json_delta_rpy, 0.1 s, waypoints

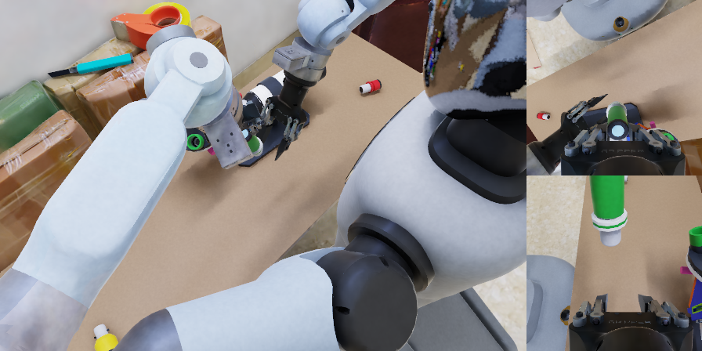R 336 -25 655, -3 50 -87, 100 0 -3, 45. L 319 58 803, 16 -41 -90, 43 85 -31, 30. Camera -15 357 1415, 36 -37 -86, -72 -70 0

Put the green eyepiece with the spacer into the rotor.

{"right": {"position": {"x": 21.0, "y": -77.2, "z": 13.6}, "rotation": {"roll": 1.9, "pitch": 1.7, "yaw": -3.4}}, "left": {"position": {"x": 0.0, "y": -0.2, "z": -0.6}, "rotation": {"roll": 0.1, "pitch": 0.0, "yaw": -0.1}, "grip": 0.00}}
